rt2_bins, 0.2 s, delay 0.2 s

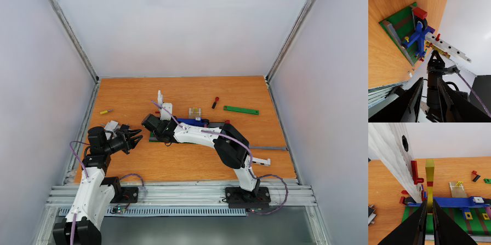R 348 71 150, 86 -3 -51, -3 -100 1, 7. L 229 193 183, 61 -73 -30, 53 10 84, 27. Camera -173 -9 944, 52 0 -85, 0 -100 0

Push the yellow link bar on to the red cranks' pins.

0 127 130 129 130 127 128 255 128 128 128 128 128 128 180
